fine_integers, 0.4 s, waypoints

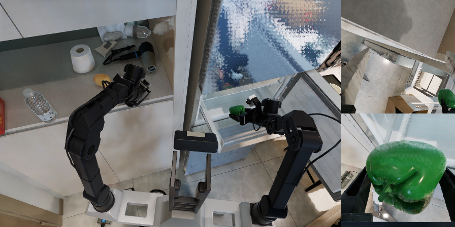R 423 -241 261, 62 58 -53, 60 -79 -16, 76. L 387 206 404, 63 -9 -77, 58 -61 54, 92. Camera -172 42 1098, 56 4 -83, 8 -100 1
42292,-24098,26071,-23284,-6668,-11861,7627,38749,20580,40423,23975,11291,7978,9220

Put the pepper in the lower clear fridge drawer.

47225,-31996,19450,-26054,-5102,-11251,3524,42514,27947,41336,26626,14468,11992,9188
